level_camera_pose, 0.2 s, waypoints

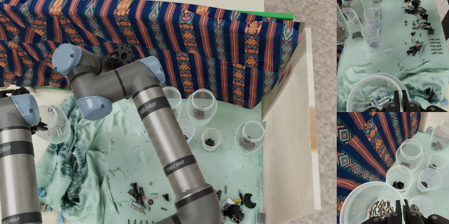R -97 1121 555, 49 85 20, 37 0 -93, 6. L -359 1095 405, 52 85 -4, -8 0 -100, 7. Camera 1459, 0 92 38, 100 0 0
R476780389549585520537500407006 L410774351552585496492500400007

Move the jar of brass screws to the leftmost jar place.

R476782389549585520537500407000 L410774351552585496492500400000
